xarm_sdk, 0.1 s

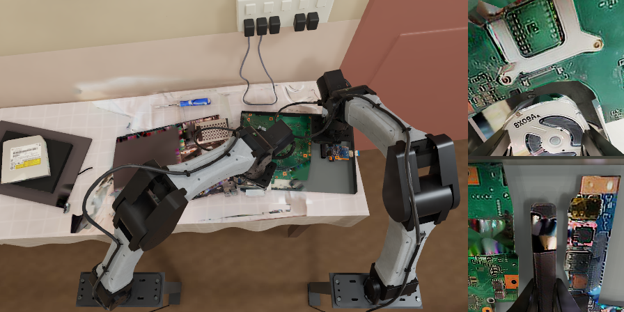R 392 -218 20, 7 1 -100, -4 -100 -2, 13. L 286 -20 20, 7 -3 -100, -41 -91 0, 47. Camera 12 7 889, 36 3 -93, 0 -100 -3
right.set_servo_cartesian([391.9, -218.0, 20.1, -179.1, -4.3, -2.6])
right.set_gripper_position(110)
left.set_servo_cartesian([286.1, -20.5, 19.5, -179.9, -4.3, -24.3])
left.set_gripper_position(404)

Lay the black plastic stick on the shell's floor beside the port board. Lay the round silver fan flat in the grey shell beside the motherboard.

right.set_servo_cartesian([391.9, -218.0, 20.1, -179.1, -4.2, -2.6])
right.set_gripper_position(218)
left.set_gripper_position(515)
